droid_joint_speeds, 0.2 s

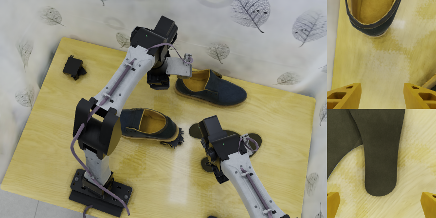R joints 37 85 56 -61 9 86, 204 -104 81, 9 -12 -99, -75 -66 2, 84. L joints -9 112 102 -74 8 63, 388 146 150, 9 -16 -98, -95 -31 -3, 43. Camera 29 23 1051, 27 9 -96, 32 -95 0

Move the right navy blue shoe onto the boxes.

[0.00, 0.00, 0.00, 0.00, 0.00, 0.00, 0.11, -0.21, 0.17, 0.25, -0.12, 0.06, 0.18, 0.59]
